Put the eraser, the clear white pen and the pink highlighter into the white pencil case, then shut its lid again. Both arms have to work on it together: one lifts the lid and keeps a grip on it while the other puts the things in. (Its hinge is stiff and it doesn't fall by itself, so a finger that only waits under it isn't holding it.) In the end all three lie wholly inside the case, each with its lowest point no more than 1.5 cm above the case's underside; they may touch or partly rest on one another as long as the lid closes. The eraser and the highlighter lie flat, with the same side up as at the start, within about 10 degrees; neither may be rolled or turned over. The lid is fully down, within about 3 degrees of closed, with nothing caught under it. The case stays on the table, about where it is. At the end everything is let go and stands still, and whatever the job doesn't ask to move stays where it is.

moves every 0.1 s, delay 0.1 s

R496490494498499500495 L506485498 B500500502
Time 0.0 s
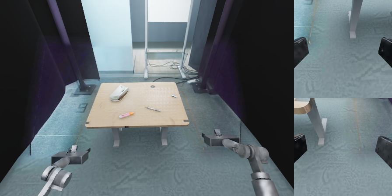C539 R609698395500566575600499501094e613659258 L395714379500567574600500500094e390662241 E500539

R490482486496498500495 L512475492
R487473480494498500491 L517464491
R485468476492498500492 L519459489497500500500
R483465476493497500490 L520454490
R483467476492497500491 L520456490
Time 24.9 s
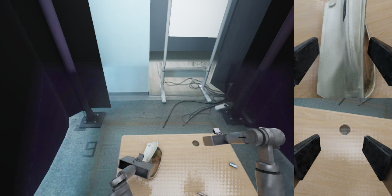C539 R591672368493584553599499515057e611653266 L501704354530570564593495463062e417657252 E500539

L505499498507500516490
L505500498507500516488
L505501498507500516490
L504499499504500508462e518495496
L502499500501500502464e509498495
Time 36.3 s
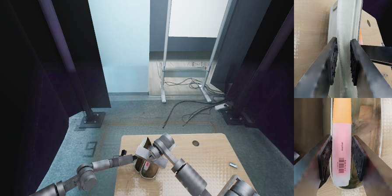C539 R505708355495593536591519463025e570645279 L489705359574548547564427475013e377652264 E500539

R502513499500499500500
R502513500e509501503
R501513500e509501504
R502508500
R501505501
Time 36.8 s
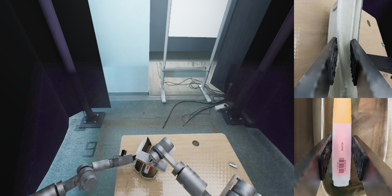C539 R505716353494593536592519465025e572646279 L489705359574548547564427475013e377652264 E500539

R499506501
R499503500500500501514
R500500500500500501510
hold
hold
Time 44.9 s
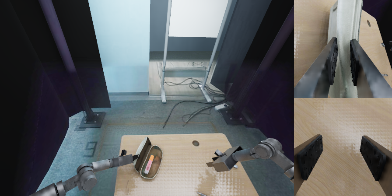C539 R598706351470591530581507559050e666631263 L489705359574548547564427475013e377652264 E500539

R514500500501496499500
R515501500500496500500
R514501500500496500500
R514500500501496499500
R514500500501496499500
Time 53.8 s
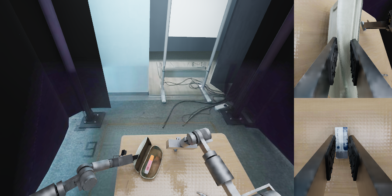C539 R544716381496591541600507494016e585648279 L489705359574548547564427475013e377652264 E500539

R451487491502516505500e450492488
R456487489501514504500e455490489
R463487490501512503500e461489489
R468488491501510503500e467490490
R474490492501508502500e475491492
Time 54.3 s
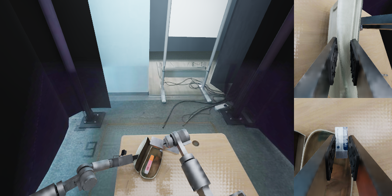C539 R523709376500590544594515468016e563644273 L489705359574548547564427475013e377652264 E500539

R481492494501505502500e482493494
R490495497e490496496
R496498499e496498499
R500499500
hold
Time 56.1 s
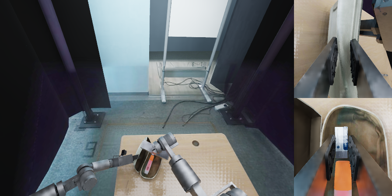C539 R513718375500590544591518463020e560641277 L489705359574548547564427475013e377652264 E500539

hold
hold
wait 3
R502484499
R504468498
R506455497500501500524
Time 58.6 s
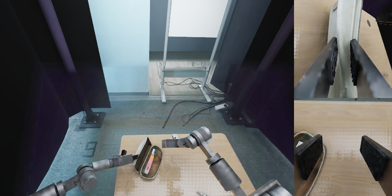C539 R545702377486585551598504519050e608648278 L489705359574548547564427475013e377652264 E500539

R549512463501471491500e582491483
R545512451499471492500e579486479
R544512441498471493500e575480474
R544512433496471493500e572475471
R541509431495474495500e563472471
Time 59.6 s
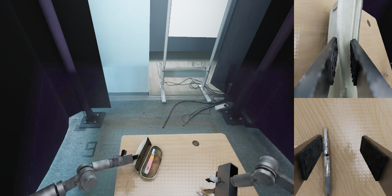C539 R583710318466592520544496590050e671629256 L489705359574548547564427475013e377652264 E500539

R509498479498495500500e511490492
R504499493e504496497
hold
hold
hold
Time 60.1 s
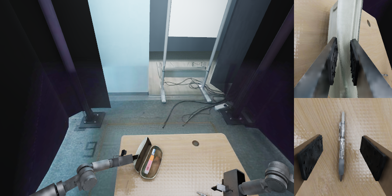C539 R587709310465592516538499592050e676624251 L489705359574548547564427475013e377652264 E500539

hold
R500505500500500500482
R501511499499500500482
R500513499499500500493
R500514500e492509492
R500514500e491510491
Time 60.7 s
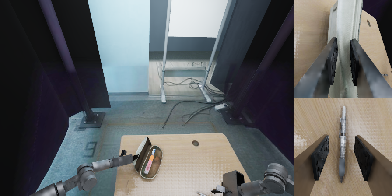C539 R587714310465593515538499593033e676625251 L489705359574548547564427475013e377652264 E500539

R500514498
R501513499
R500511500500499500493
R500509500500499500493
R500504500500500500479
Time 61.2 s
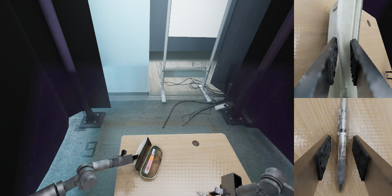C539 R588721310465593515537499593026e673629248 L489705359574548547564427475013e377652264 E500539

R500501500500500500481e496504496
Re496503496
hold
hold
hold
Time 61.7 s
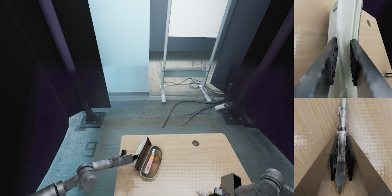C539 R588721310465592515537499593009e673629247 L489705359574548547564427475013e377652264 E500539

R500475500
R500450500
R500442501
R502443502
R501466502
R501492501
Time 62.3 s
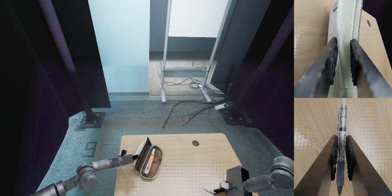C539 R587698309464592514536500593009e677624250 L489705359574548547564427475013e377652264 E500539

hold
hold
R499501504500502500500e497502502
R495503513501505500500e491508506
R489506525502509500500e483515511
R483509537502513500500e474522516
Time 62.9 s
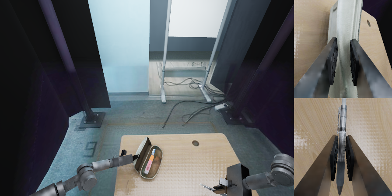C539 R586698313466592517542498591009e674626252 L489705359574548547564427475013e377652264 E500539

R478510546503516500500e465528520
R472510550503520502500e457530521
R467510553503524503500e449532522
R462510554502526503500e439532522
R457509550501528504500e432530521
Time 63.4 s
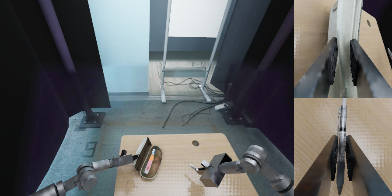C539 R573704340474590534573496568009e652640262 L489705359574548547564427475013e377652264 E500539

R455508544500529505500e428525518
R452507537499529506500e424521514
R449506529499529506500e421516510
R448504519498529506500e420510507
R451504510497527505500e424504503
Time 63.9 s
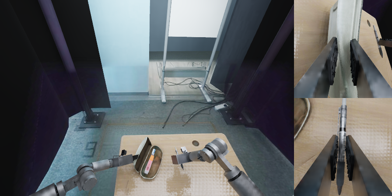C539 R549708360487589544598506517009e614652270 L489705359574548547564427475013e377652264 E500539

R450501503497524505500e427498500
R452499496497522504500e433494497
R455497492497519503500e439491495
R460496490498515502500e448490494
R468496489498512502500e459490494
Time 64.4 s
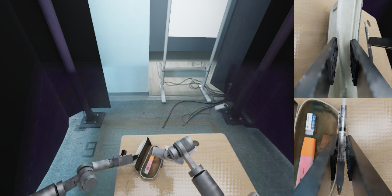C539 R526709360499591542596513474009e579651270 L489705359574548547564427475013e377652264 E500539

R476496490499509501500e471492495
R486497494499505500500e483494497
R495498498e493497499
hold
hold
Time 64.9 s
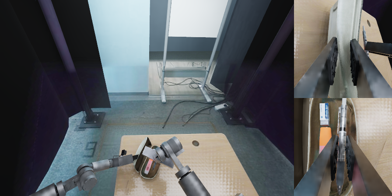C539 R517708357502591540592514463009e567648268 L489705359574548547564427475013e377652264 E500539

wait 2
R499506500
R497512500
R496513500
R497512500e508501505
R497513499501501501500e510501507
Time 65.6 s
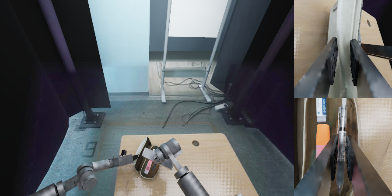C539 R515713356502592539592514463009e567648268 L489705359574548547564427475013e377652264 E500539

R496513500
R499510501
R498506500
R499506500
R499504500500500500509e505499507
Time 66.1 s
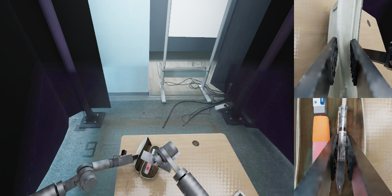C539 R515718356502591540591515462009e569648269 L489705359574548547564427475013e377652264 E500539

R500501500500500500509e505499507
R501499502
hold
hold
hold
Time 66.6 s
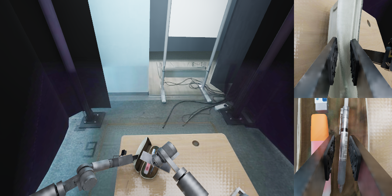C539 R514719356501591541591515463018e570648271 L489705359574548547564427475013e377652264 E500539

R502483499
R504467498
R506454497500500500532
R507446498500500500532
R504467500500500500513e505496512
R501493500e505498508
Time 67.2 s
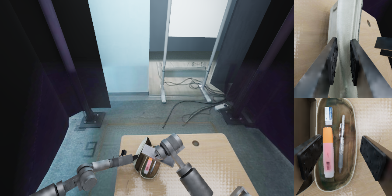C539 R516699355502591541591515462050e570648272 L489705359574548547564427475013e377652264 E500539

hold
hold
hold
R503495498 L501499500501500503500
R507490497 L502499499502500505500
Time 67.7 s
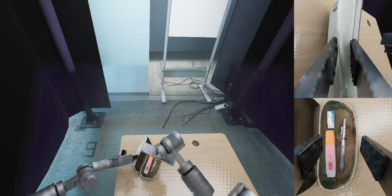C539 R517698355502591541591515462050e572648274 L488704359573550547565429474013e378652263 E500539

R508489496 L502499499502500506500
R509490495 L502499499502500506500
R509490496e512500507 L504498499503500505500
R509490496e513500508 L503498498503500505500
R506493498 L502499498501500504500
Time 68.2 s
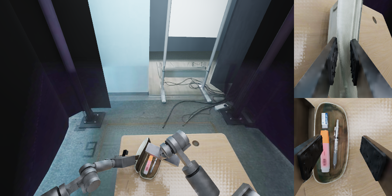C539 R521693353502592540591515462050e575648274 L489704358568555549572437470013e383655260 E500539

R506493497 L502498499501500504500
R508490496 L503498499502500505500
R509489496 L504498499502500505500
R509490496 L504498499502500505500
R508490496e510499506 L503499499502500505500
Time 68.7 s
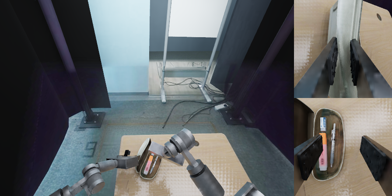C539 R525688351502591541591515462050e579649276 L491704358563559550577444468013e389656258 E500539

R508490496e510499507 L503499499502500505500
R507492498 L502499499502500504500
R506493497 L502498499502500504500
R508491496 L503499498502500505500
R509489496 L504499498502500505500
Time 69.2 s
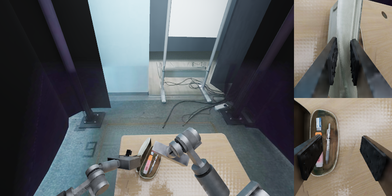C539 R530683349502591541591515462050e582649277 L492703358557563553582454467013e395657256 E500539

R508489496 L503499499502500505500
R509490496 L503499499502500506500
R509490496 L504498499502500506500
R506493497 L503498499502500503500
R506492498 L502499499502500503500
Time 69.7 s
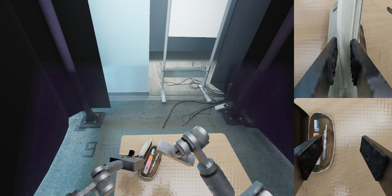C539 R534679347502591540591515462050e585649278 L493703357551566556586463465013e401658254 E500539

R508490497 L503500498502500505500
R508490496 L504500498502500505500
R508490496 L503499499502500505500
R508489496 L503499499502499506500
R508489496 L504500499502499506500
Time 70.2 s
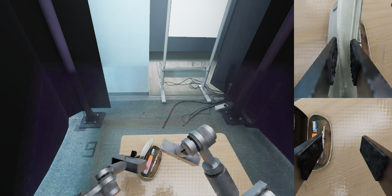C539 R538673345502591540591515462050e586649279 L495702357544568559589473464013e407658252 E500539

R506493498 L503500499502500503500
R503497499 L505500498504500508500
L508501496506500515500
L510501496507500517500
L511501496507500517500
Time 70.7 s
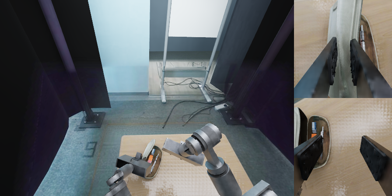C539 R540671344502591540591515462050e587649279 L498703356532570564592491463013e416658251 E500539

L510503495507500517500
L510503496507500516500
L510503496507500516500
L509505496507500517500
L510504497507500517500
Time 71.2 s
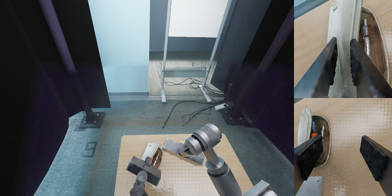C539 R540671344502591540591515462050e587649279 L503705354510567573590526464013e431655250 E500539

L509505497507500516500
L506501498504500508537
L502499500500500502537e507497497
L500500500500500500519e504498497
hold
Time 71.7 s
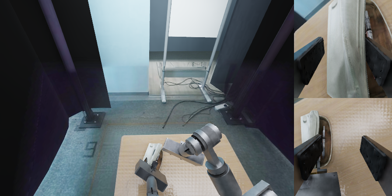C539 R540671344502591540591515462050e587649279 L505708352498563577583544466050e440651252 E500539

hold
hold
L505497498499500497500
L509495496497500495500
L508494497497500494500
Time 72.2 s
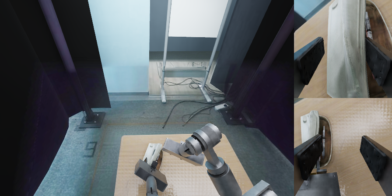C539 R540671344502591540591515462050e587649279 L507707352500564577585541466050e440652251 E500539

L508495497498500494500
L505497497499500497500
L504501497498500496500
L505504498497500494500
L505505498497500494500
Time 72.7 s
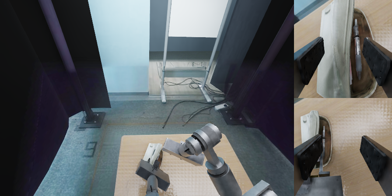C539 R540671344502591540591515462050e587649279 L511705351506567574588531464050e440652250 E500539

L504504498498500494500
L502502499499500496500
L501503499499500497500
L502504499498500496500
L502504499498500496500
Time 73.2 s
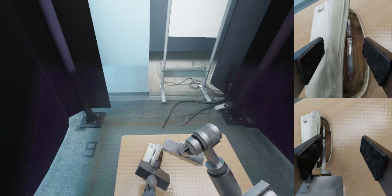C539 R540671344502591540591515462050e587649279 L513707350513568572590521463050e438653249 E500539

L502503499498500496500
L501503499498500496500
L501503499499500497500
L501502499499500498500
L501502500499500497500
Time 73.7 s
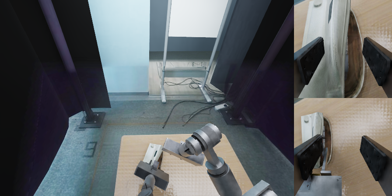C539 R540671344502591540591515462050e587649279 L514708349517569570592515463050e436653248 E500539

L501503500499500496500
L500504499498500496500
L500503499498499496500
L500503500499500497500
L500503500499500497500e492502505
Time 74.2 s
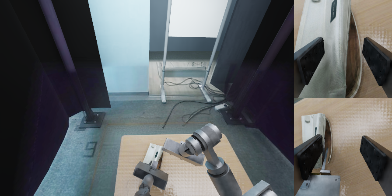C539 R540671344502591540591515462050e587649279 L515710349522570568592507462050e434654248 E500539

L501503500498500496500
L500502500
hold
hold
hold
